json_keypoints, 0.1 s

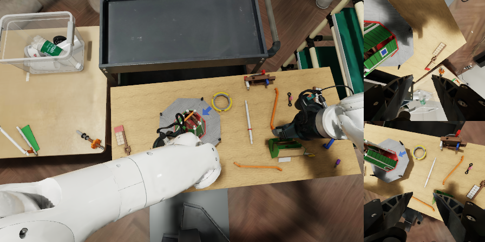R 422 -293 225, 11 23 -97, 33 -93 -18, 45. L 399 101 203, 25 42 -87, -72 69 13, 39. Camera 308 22 861, 24 -1 -97, -4 -100 0
{"right": {"points": [408.5, -319.5, 341.0, 411.5, -262.2, 230.6, 433.0, -322.8, 219.1]}, "left": {"points": [369.8, 50.4, 307.2, 378.2, 121.6, 206.5, 420.5, 81.0, 198.7]}}

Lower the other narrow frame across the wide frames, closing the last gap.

{"right": {"points": [408.5, -319.5, 341.1, 411.7, -262.3, 230.8, 433.0, -322.5, 219.3]}, "left": {"points": [362.3, 87.8, 307.1, 371.8, 157.4, 205.3, 414.7, 115.6, 198.5]}}
